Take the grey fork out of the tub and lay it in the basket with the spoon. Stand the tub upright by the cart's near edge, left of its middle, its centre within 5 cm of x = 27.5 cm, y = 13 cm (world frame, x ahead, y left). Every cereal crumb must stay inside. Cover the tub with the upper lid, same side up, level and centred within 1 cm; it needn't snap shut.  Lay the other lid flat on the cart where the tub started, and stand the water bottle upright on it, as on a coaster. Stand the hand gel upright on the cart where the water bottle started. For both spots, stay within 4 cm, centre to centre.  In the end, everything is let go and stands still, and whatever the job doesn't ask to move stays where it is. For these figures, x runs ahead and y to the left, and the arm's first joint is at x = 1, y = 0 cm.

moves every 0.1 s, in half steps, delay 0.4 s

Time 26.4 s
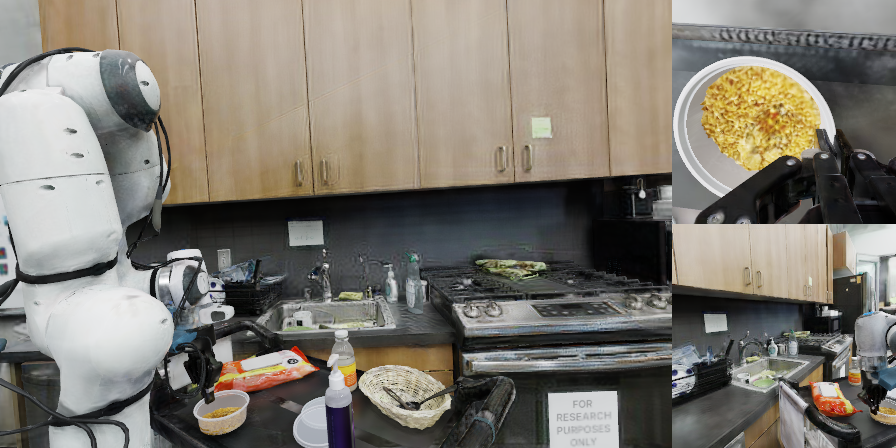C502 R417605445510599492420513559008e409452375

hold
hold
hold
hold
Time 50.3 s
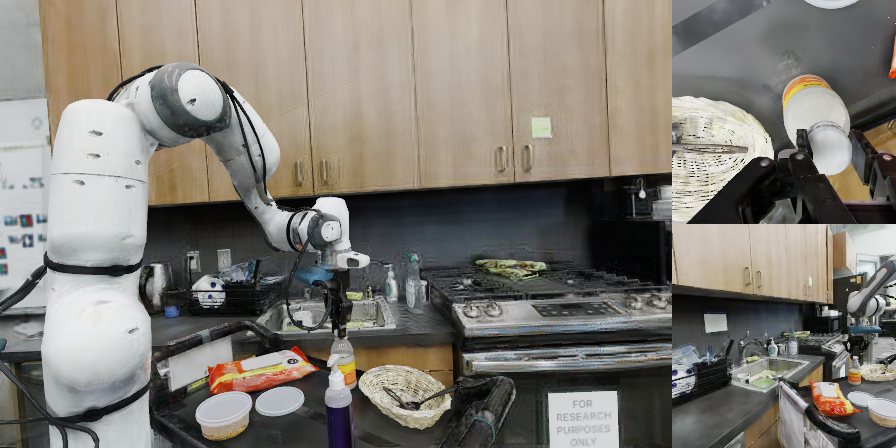C502 R494580470498600500458499591035e433456385

R356498436500506496490
R393514445500506496490
R443514463502506497490
R478508482503508495490
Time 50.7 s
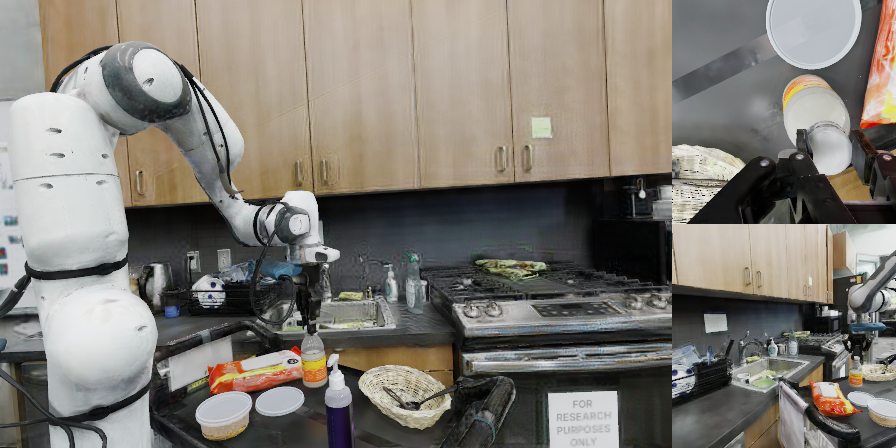C502 R472575466498600500456500590035e421452376

R498500496505508496490
R502496504505506496490
R501494505505506496490
R501494505505506496490
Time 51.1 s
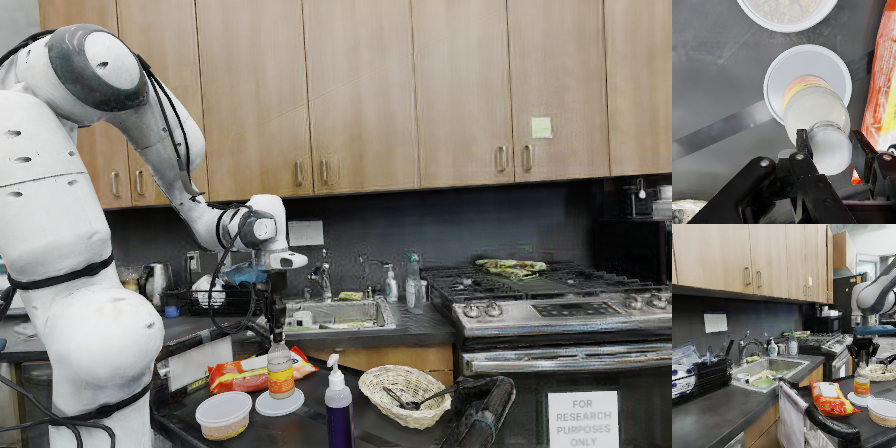C502 R455577458498600498456501590035e410451368

R501494503505504496490
R500494500
R501496498
R502498497
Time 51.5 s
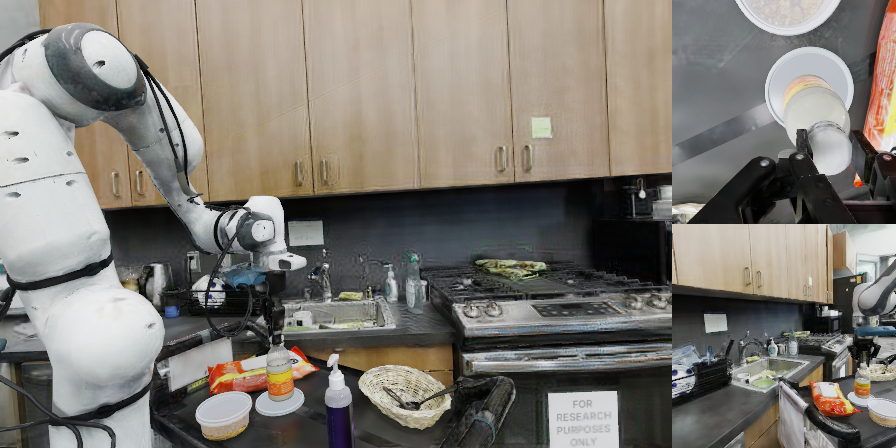C502 R455577458498600499457501590035e410451367

hold
hold
hold
hold
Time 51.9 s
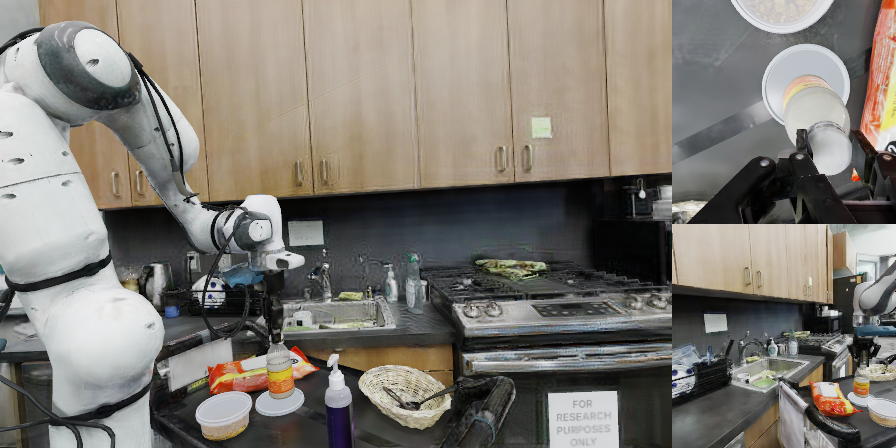C502 R455577458500600500459500591035e408451366

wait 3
R494518506
R489534507
R490538505
R492538505
R497528505496502502523
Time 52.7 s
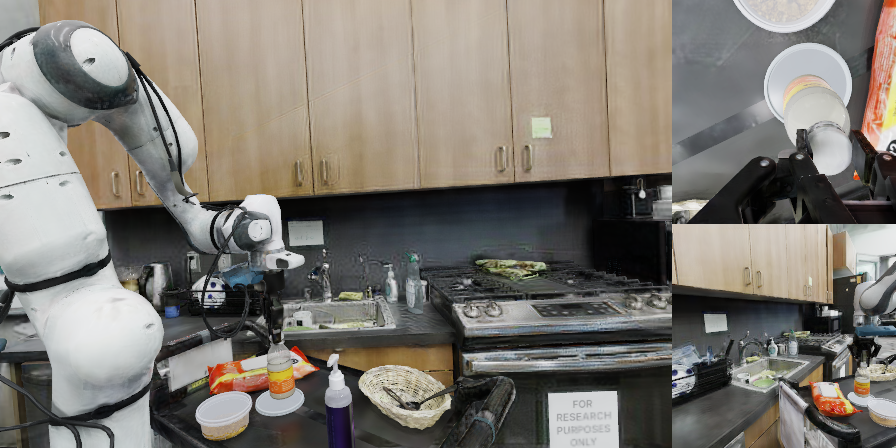C502 R455577458500600501459500591035e408451366

R500518504496502502523
R501512503497502501523
R500512504497500501516
R500486504497500501506
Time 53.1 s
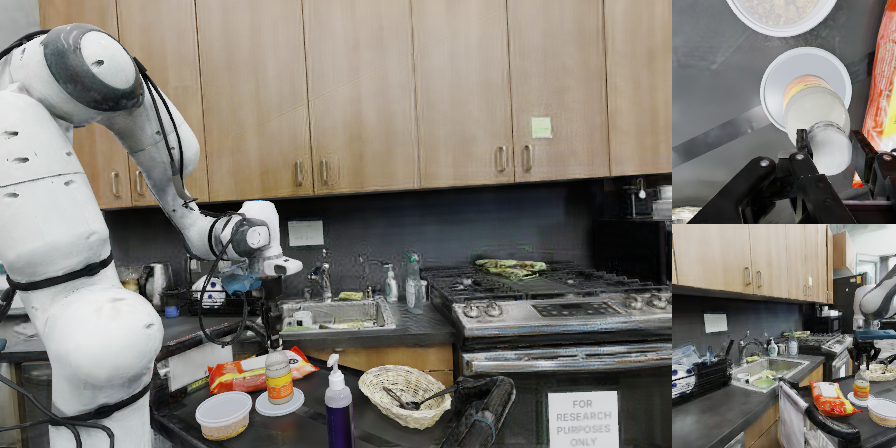C502 R454580458500600501458499591035e409451367

R501462503
R511430486497496501500
R521404466496490502500
R544396424496478502500
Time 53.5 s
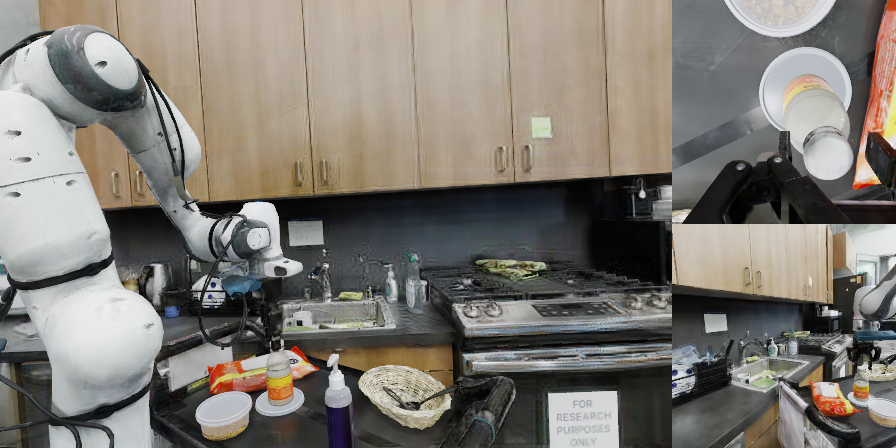C502 R454581459500600501459499591058e409451368

R565398390496468502500
R577416362498460503500
R584434345499456502500
R587456333497452501500
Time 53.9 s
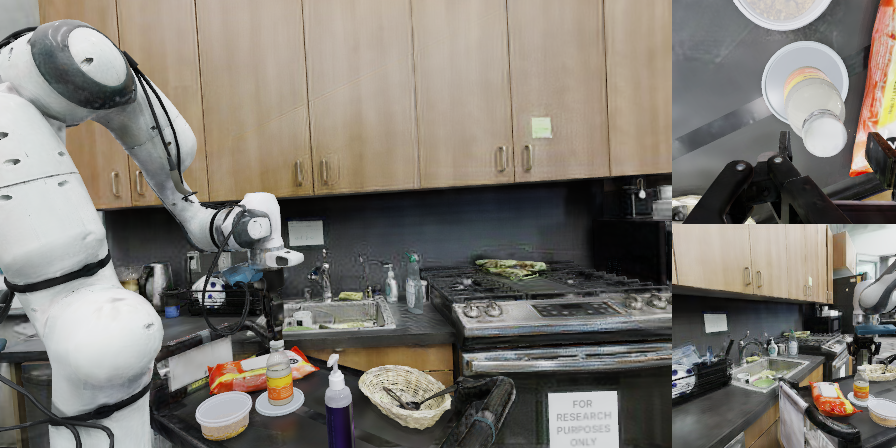C502 R456573458501600501457500590058e407452364

R587468330496448500500
R584476331496448500500
R583480335496448500500
R581486339497454501500
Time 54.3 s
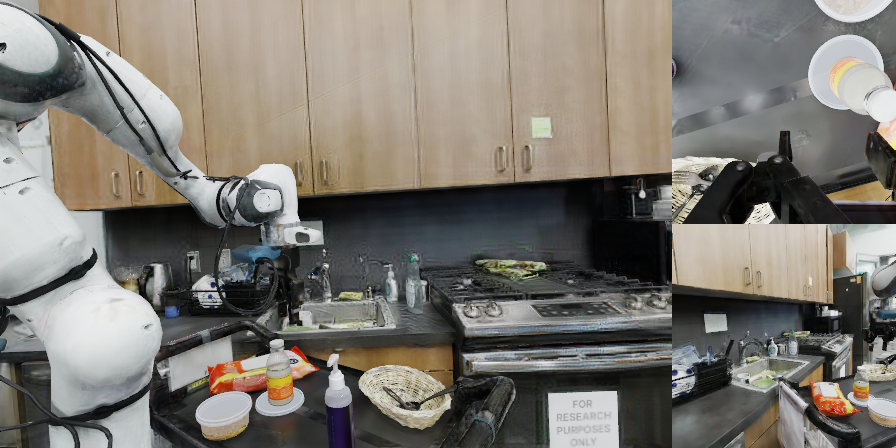C502 R469561442500600502443499582058e400454352

R578492344497458501500
R561508373496466502500
R541520401496474502500
R518522439495482501500
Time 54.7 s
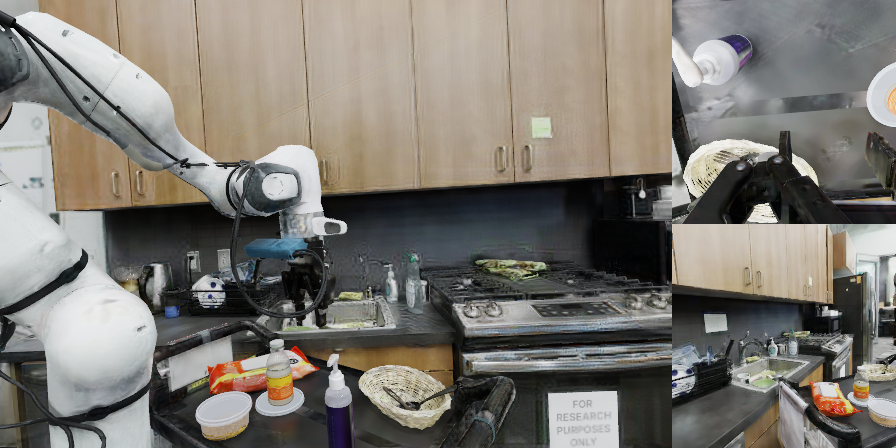C502 R484556419501600501426499567058e395456344

R506518466495486501500
R502512480495490501500
R502510485496492500500
R502508485496494500500
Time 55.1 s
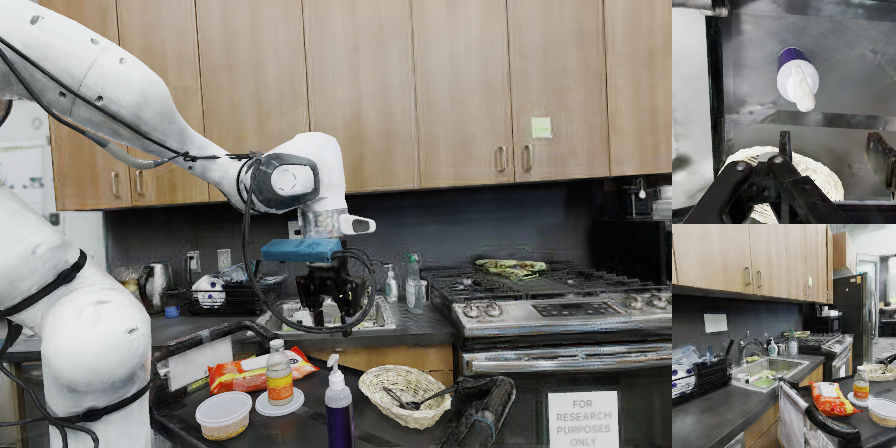C502 R494556402500600502418499557058e394457341

R501508487496494500500
R502508489497494501500
R501506494
hold
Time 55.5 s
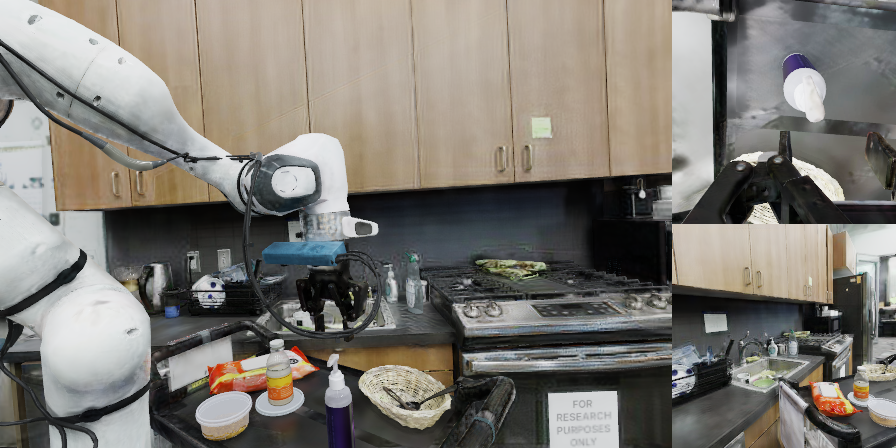C502 R494557400500600501416499555058e394458341

hold
R500500504
R500500504
hold
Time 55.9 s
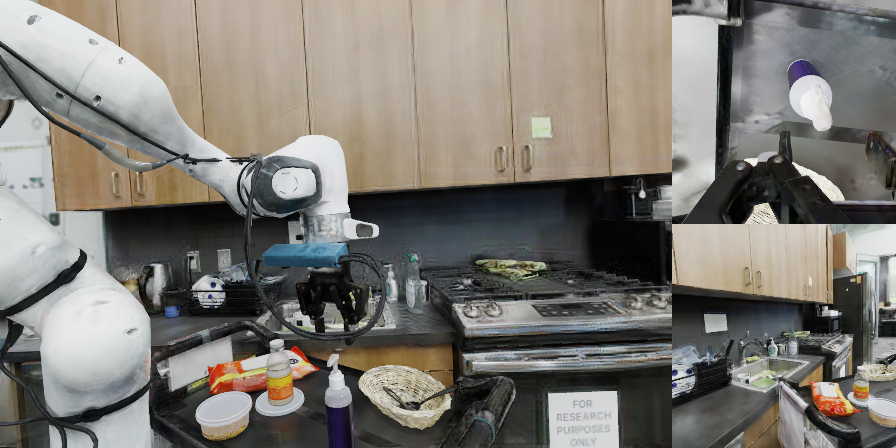C502 R494558398500600500415500553058e394458340

hold
hold
hold
R500528493
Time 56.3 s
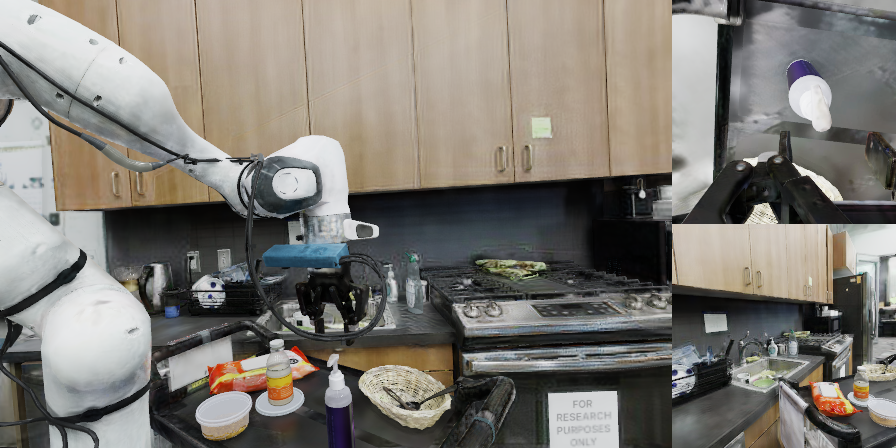C502 R494558398500600500415500552058e394458340

R498556487
R498580487
R496590491
R497580493
R498568496
R501548498
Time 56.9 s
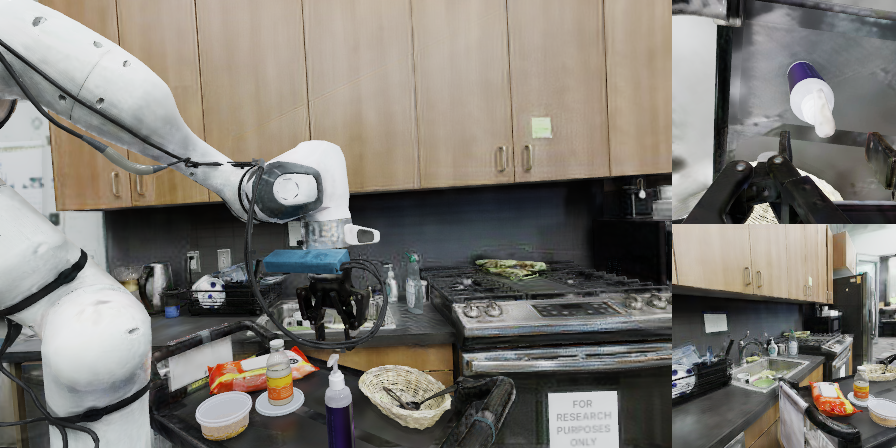C502 R494562398500600500415500552058e396457341

R502532497
R502518497
R502510497
R501506498501500498460
